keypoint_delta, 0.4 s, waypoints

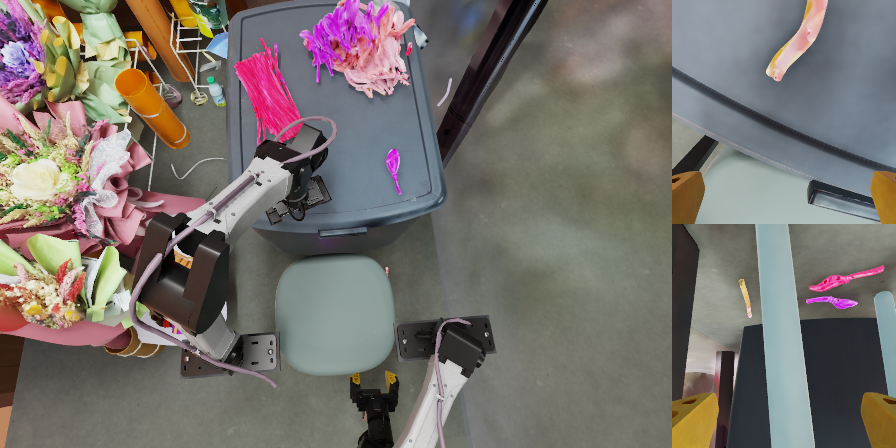R 95 1096 -82, -3 67 74, -100 -3 -2, 73. L -93 761 300, -5 99 11, 91 0 42, 83. Camera 822, -1 95 32, 100 1 0

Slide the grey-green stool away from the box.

R502509520501487513493500500 L500500500504500502496500498
